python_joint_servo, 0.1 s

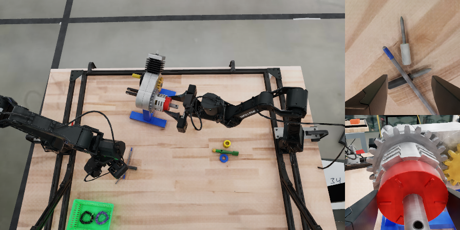R joints -15 112 44 58 2 0, 136 20 154, 28 95 -15, 96 -29 0, 58. L joints -13 75 37 -36 10 117, -86 231 71, -22 -23 -95, 64 70 -32, 39. Camera -276 -16 1053, 38 2 -92, 0 -100 -3
right.servo_j([-0.256, 1.951, 0.772, 1.014, 0.029, -0.006])
right.gripper.move(0.058)
left.servo_j([-0.224, 1.315, 0.638, -0.620, 0.173, 2.042])
left.gripper.move(0.039)

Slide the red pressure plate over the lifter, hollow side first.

right.servo_j([-0.256, 1.954, 0.773, 1.020, 0.029, -0.008])
right.gripper.move(0.070)
